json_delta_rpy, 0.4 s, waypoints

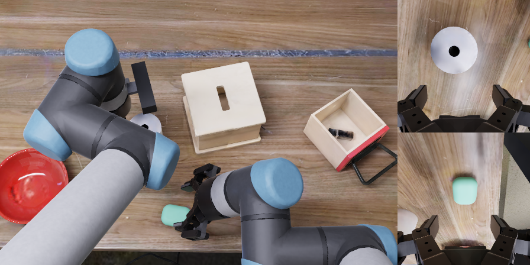R 363 21 94, 10 52 -85, -98 18 0, 68. L 515 151 123, 0 -1 -100, -96 -26 0, 84. Camera 108 -8 1046, 40 0 -92, 0 -100 0

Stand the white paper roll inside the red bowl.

{"right": {"grip": 0.79}, "left": {"position": {"x": 21.5, "y": -46.1, "z": 0.5}, "rotation": {"roll": 0.1, "pitch": 0.1, "yaw": 0.0}, "grip": 1.00}}
